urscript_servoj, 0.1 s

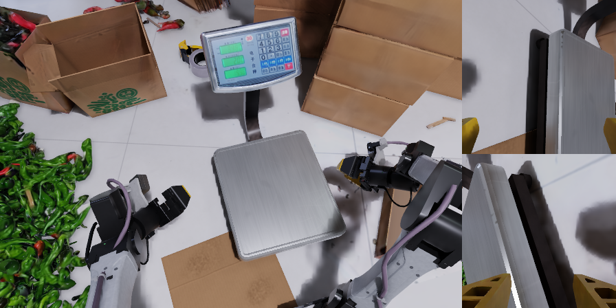R joints -49 122 70 -37 -49 -11, 332 -377 103, 58 48 -65, -34 -58 -74, 46. L joints 6 87 45 -12 39 -19, 356 122 191, 52 -56 -64, 1 -75 67, 94. Camera 97 23 896, 44 -11 -89, -28 -96 -2
servoj([-0.8623, 2.1227, 1.2208, -0.6505, -0.8546, -0.2003]) # right
rq_move(129) # right
servoj([0.1107, 1.5247, 0.7819, -0.2174, 0.6732, -0.3338]) # left
rq_move(0) # left

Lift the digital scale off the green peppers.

servoj([-0.8405, 2.1967, 1.2083, -0.5500, -1.0192, -0.1567]) # right
rq_move(111) # right
servoj([0.0277, 1.6322, 0.6966, 0.0569, 0.7258, -0.5185]) # left
